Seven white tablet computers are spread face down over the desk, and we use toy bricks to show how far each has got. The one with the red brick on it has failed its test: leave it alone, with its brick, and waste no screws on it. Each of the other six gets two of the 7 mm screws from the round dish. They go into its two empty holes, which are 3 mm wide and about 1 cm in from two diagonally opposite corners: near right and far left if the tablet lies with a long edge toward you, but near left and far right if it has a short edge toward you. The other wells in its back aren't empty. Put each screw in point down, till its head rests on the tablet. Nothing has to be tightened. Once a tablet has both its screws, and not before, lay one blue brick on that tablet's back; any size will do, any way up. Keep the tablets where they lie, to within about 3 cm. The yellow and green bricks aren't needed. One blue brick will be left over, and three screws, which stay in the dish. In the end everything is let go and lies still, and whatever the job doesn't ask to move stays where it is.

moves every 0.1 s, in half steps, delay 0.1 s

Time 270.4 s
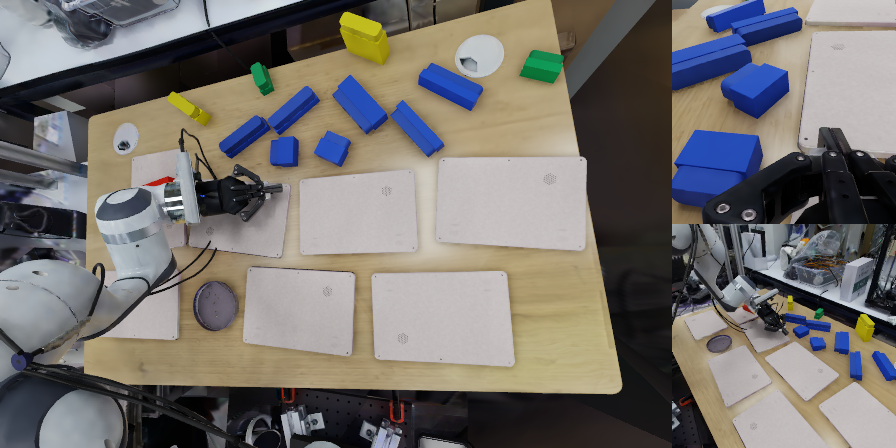C573 R426661290590540518515510402002e414552203

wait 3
R510502508
R522504514
R534506520
R543508526
R541512530
R539512531
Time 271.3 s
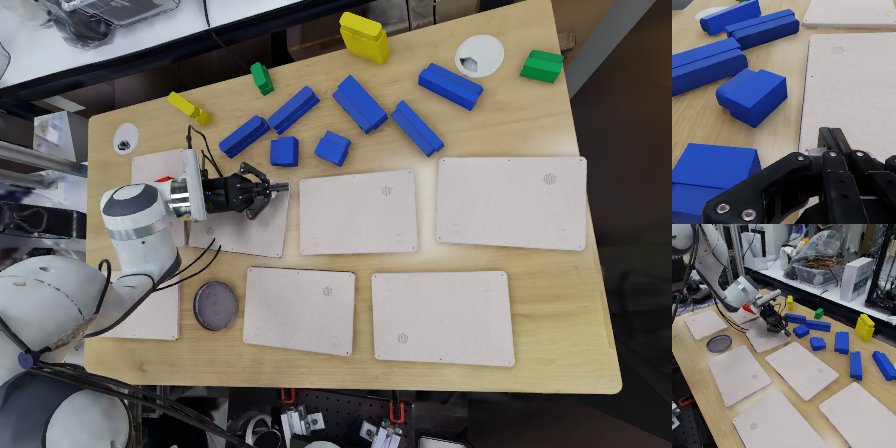C573 R432661292590541516513510401002e416552204

R530514528499494498498
R520516525499492498498
R512520524500492497498
R508522521500492497498
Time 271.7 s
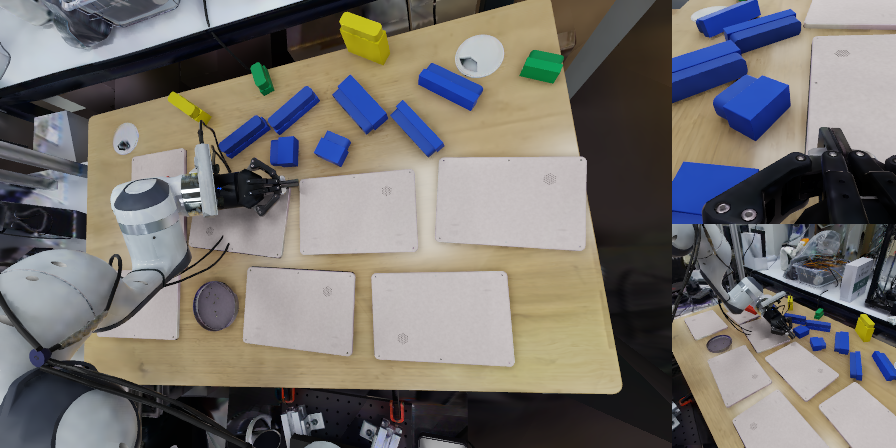C573 R435662293590541516513510401002e418552205

R504522519500494497498
R502524520500494497498
R502524520500494497498
R502522520503494498498
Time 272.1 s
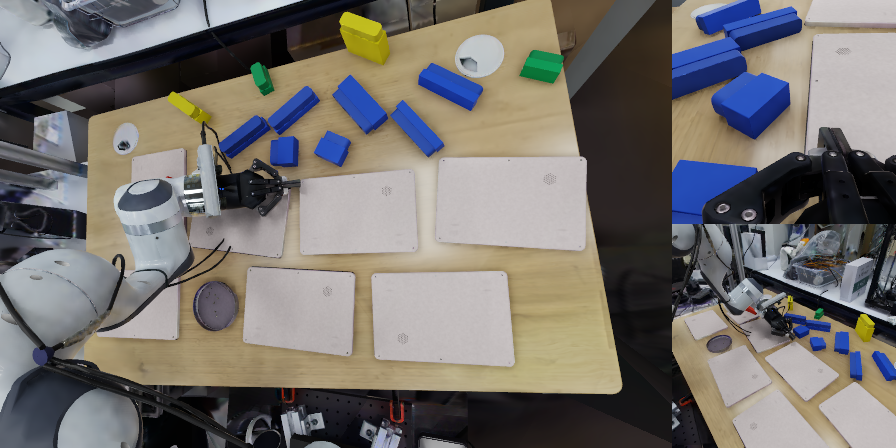C573 R435664292590541516513509401002e418552205

R502520523503494498498
R502520523503494498498
R502518523503496498498
R503518522503496498498
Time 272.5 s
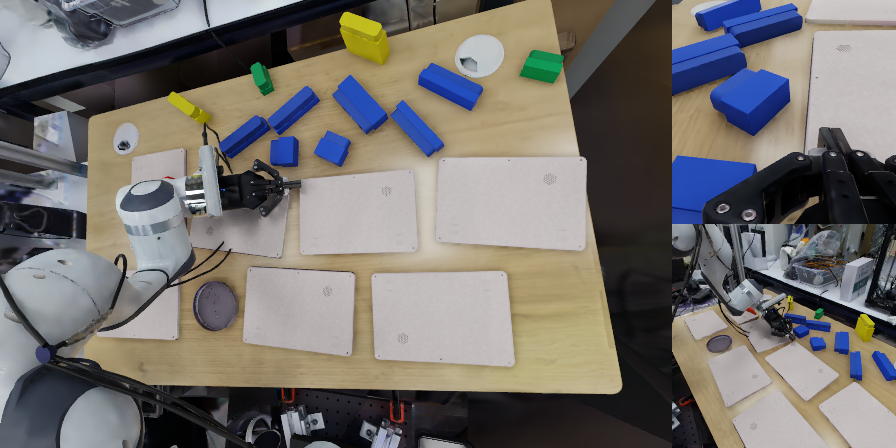C573 R435664292590541516514509401002e418553205

R502518523503496498498
R502520523503496498498
R502520523503496498498
R502520523503496498498
R500518524503496498498
R500518524503496498498
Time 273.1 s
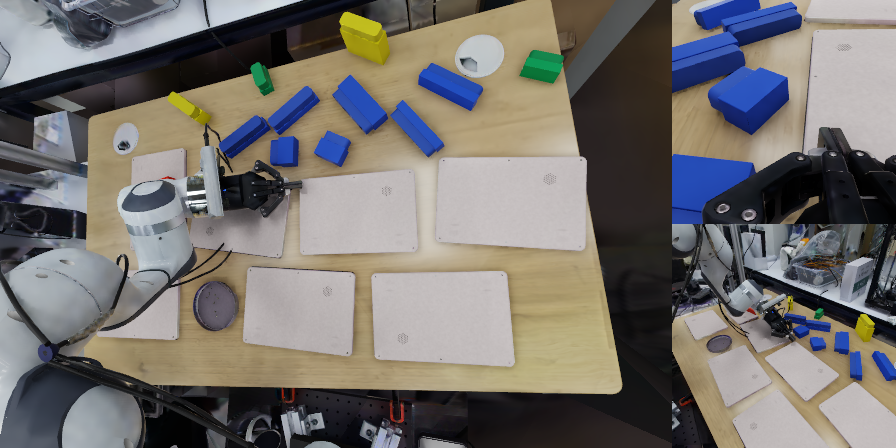C573 R436665293590541516514508401002e418554206

R499516523503496498498
R497512517
R497508510
R495502503
